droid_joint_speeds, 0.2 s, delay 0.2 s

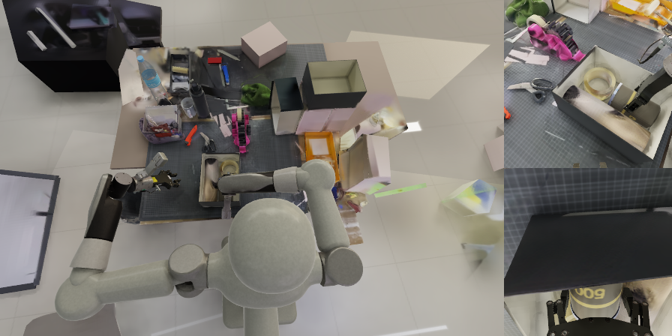R joints 94 -7 -112 -79 -6 5 60, 372 158 75, 25 15 -96, 2 99 16, 69. L joints -57 98 62 -103 -53 25 -57, 378 374 216, 38 -52 -77, -81 -59 1, 25. Camera 31 46 1199, 37 -2 -93, -2 -100 1

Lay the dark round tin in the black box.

[0.35, 0.43, 0.25, -0.53, 0.32, 0.89, 0.43, 0.00, 0.00, 0.00, 0.00, 0.00, 0.00, 0.00, 0.00, 0.63]
